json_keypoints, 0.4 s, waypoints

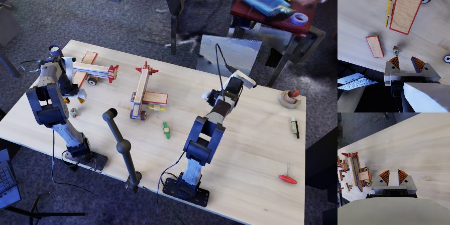R 422 -239 135, 51 36 -78, -1 -90 -43, 35. L 217 410 110, 1 3 -100, 38 -93 -3, 57. Camera -246 -248 1037, 51 17 -85, 32 -95 0
{"right": {"points": [360.8, -282.6, 228.8, 422.0, -214.0, 147.0, 421.5, -263.7, 123.4]}, "left": {"points": [216.0, 406.2, 229.8, 231.4, 374.7, 108.8, 202.5, 445.6, 110.9]}}

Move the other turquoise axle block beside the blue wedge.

{"right": {"points": [360.8, -282.4, 228.9, 422.0, -213.6, 147.2, 421.5, -263.6, 123.5]}, "left": {"points": [205.2, 428.6, 205.0, 226.5, 397.9, 84.4, 184.1, 463.4, 85.5]}}
